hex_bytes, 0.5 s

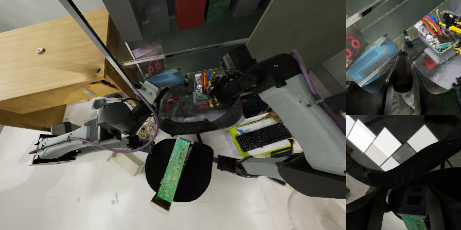R 160 432 224, -3 94 34, 75 25 -61, 51. L -84 339 222, 51 12 85, 82 24 -52, 24. Camera 657, -9 93 35, 100 10 0

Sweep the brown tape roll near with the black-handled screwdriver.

9069407C476A9AF6FD66894254878C8E57626FAFFF
